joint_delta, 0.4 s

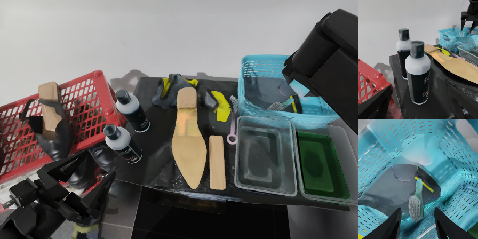R joints -63 4 55 -40 -55 -72 72, 620 -163 98, 15 -13 -98, -69 -72 -1, 46. L joints -18 -27 11 109 30 -26 -14, 362 276 122, 89 -41 -18, -42 -91 -2, 81. Camera 310 66 480, 44 13 -89, 14 -99 -8

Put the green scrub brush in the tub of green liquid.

R502495557559335570389501 L500500500500500500500502
